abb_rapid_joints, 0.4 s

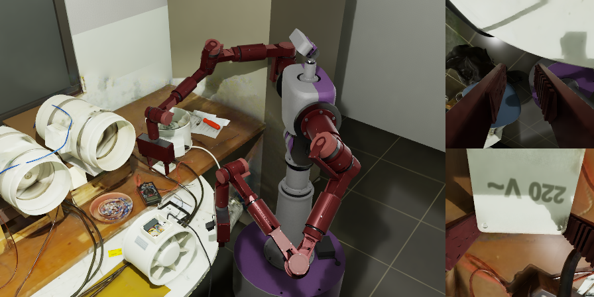R joints 3 105 -23 -38 -69 -82 -3, 606 -71 24, -4 -5 -100, -81 59 0, 80. L joints 44 51 -48 -116 -64 116 -56, 382 392 31, 2 -1 -100, -2 -100 1, 26. Camera 503 1560 1235, -9 -82 -56, -99 11 0
T_ROB_R: MoveAbsJ [3.5,104.9,-22.8,-38.4,-69.4,-82.0,-3.3], vmax, fine, tool0;
T_ROB_R: g_MoveTo 79.9;
T_ROB_L: MoveAbsJ [44.0,51.1,-47.6,-116.0,-64.4,115.6,-55.7], vmax, fine, tool0;
T_ROB_L: g_MoveTo 26.1;

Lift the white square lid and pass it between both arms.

T_ROB_R: MoveAbsJ [5.2,102.1,-20.4,-43.1,-70.7,-79.9,-8.2], vmax, fine, tool0;
T_ROB_R: g_MoveTo 39.0;
T_ROB_L: g_MoveTo 26.0;
